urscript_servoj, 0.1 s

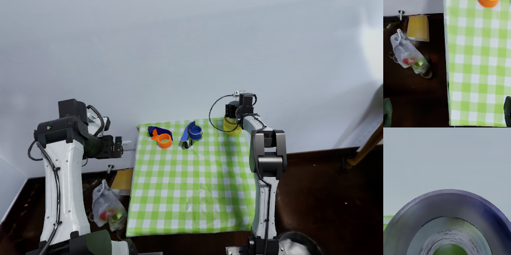R joints -5 129 101 0 -4 -2, 644 -263 156, 88 -1 -47, -1 -100 0, 83. L joints 14 79 100 -84 5 12, 282 273 316, 45 1 -89, 1 -100 -1, 98. Camera -121 -11 829, 69 -1 -72, -6 -100 -4
servoj([-0.0859, 2.2579, 1.7638, 0.0001, -0.0667, -0.0368]) # right
rq_move(40) # right
servoj([0.2403, 1.3841, 1.7440, -1.4712, 0.0930, 0.2088]) # left
rq_move(2) # left

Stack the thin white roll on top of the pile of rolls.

rq_move(0) # right
rq_move(0) # left
